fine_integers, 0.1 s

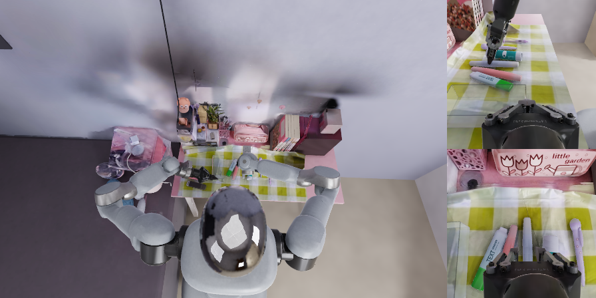R 514 -85 32, 38 -1 -93, -3 -100 0, 30. L 414 70 41, 3 -82 -57, -100 -3 0, 2. Camera -94 15 1361, 47 2 -88, 4 -100 0
51438,-8468,3157,30750,-387,6028,3038,41444,7014,4090,16709,-16192,8725,151

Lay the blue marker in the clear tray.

51518,-8500,1909,30740,-407,5995,3017,41374,7126,3909,16766,-16188,8662,0
